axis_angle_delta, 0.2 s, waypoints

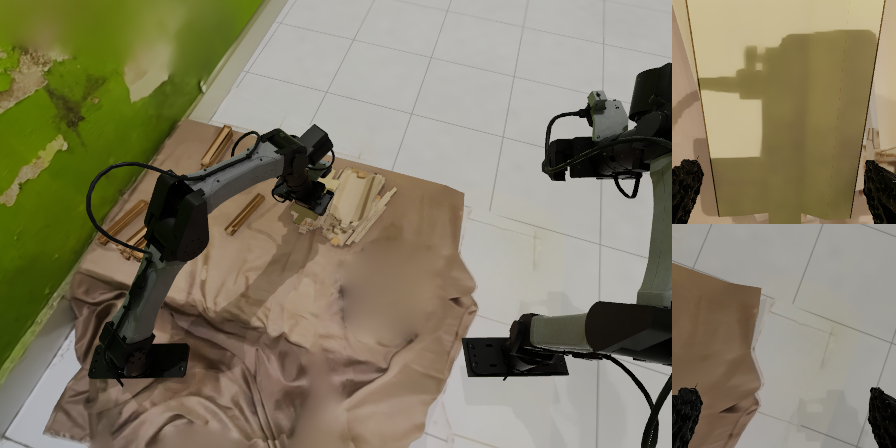R 275 -446 316, 48 -1 -88, 0 -100 2, 94. L 372 52 40, 11 -12 -99, -50 -86 5, 93. Camera -157 -8 875, 49 -1 -87, -1 -100 1

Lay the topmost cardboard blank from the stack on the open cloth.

right position: 0.0 0.0 0.0
left position: 0.0 0.1 -0.3; rotation: -0.87 -0.10 0.49 1.3; gripper: 9.4
